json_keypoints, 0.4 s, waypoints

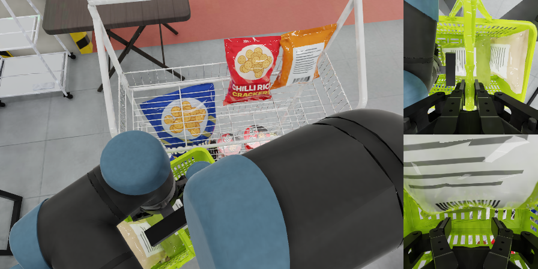R 324 -55 798, 5 -10 -99, 93 38 0, 58. L 264 64 1076, 0 1 -100, -42 91 1, 11. Camera 152 1 1651, 42 -7 -91, -15 -99 1
{"right": {"points": [318.0, -42.0, 917.6, 287.4, -69.4, 798.2, 359.9, -39.7, 798.5]}, "left": {"points": [263.7, 63.5, 1195.7, 257.0, 78.2, 1075.8, 270.0, 50.2, 1075.7]}}

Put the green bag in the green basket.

{"right": {"points": [315.4, -36.6, 903.4, 282.1, -59.5, 783.8, 354.7, -29.7, 783.6]}, "left": {"points": [263.7, 63.6, 1195.7, 259.3, 73.4, 1075.7, 267.8, 55.2, 1075.6]}}
